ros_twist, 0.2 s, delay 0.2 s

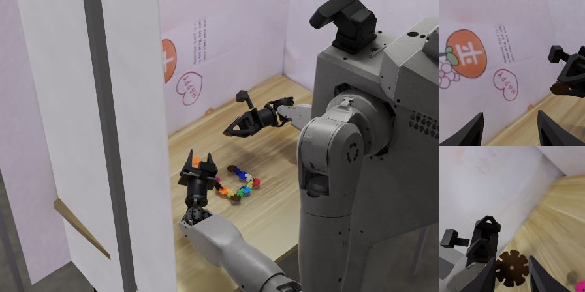R 494 -41 165, 30 95 2, 59 -17 -79, 31. L 474 117 184, 58 -76 30, -70 -65 -29, 50. Camera -574 1246 1542, 50 -57 -65, -76 -65 0

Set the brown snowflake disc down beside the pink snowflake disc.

right_twist: {linear: {x: -0.022, y: 0.080, z: 0.071}, angular: {x: 0.67, y: 0.12, z: 0.13}}
right_gripper: {position: 0.027}
left_twist: {linear: {x: 0.002, y: -0.089, z: 0.015}, angular: {x: 0.03, y: -0.44, z: -0.52}}
left_gripper: {position: 0.052}
